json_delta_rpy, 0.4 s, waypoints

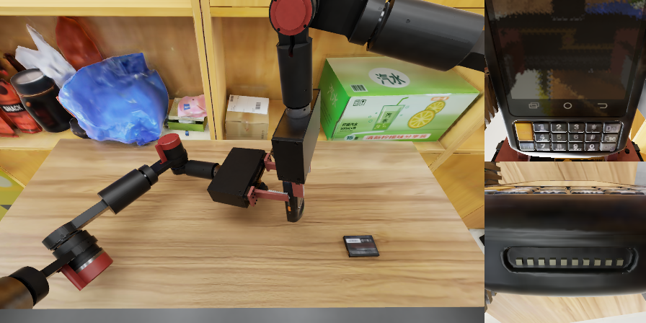R 378 -123 185, -11 -22 -97, 92 -38 -2, 58. L 387 -98 160, -37 -89 28, 92 -39 -1, 69. Base. Head 0 50. Camera 108 -2 559, 64 0 -76, 0 -100 0

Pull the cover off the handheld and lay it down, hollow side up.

{"right": {"position": {"x": -6.6, "y": -20.8, "z": 5.6}, "rotation": {"roll": 3.5, "pitch": -1.5, "yaw": -0.3}, "grip": 0.64}, "left": {"position": {"x": 1.2, "y": 0.5, "z": 0.9}, "rotation": {"roll": -0.1, "pitch": 0.0, "yaw": 0.2}, "grip": 0.75}, "head": {"pan": 0.0, "tilt": -0.2}}
